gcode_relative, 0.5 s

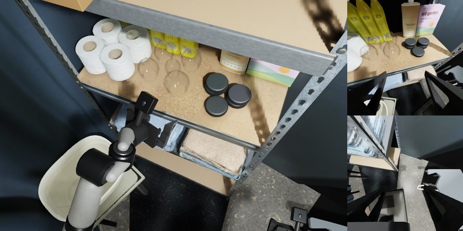R 359 -287 -219, 56 -7 -83, -13 -99 0, 89. L 563 148 135, 76 -43 -48, -49 -87 -1, 89. Base. Camera 257 27 743, 45 13 -88, 14 -99 -7

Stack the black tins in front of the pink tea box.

T1 G91 G1 X0.0 Y0.0 Z0.0 A0.0 B0.0 C0.0 S89.1
M100 (base) 22.9 -10.2 0.0
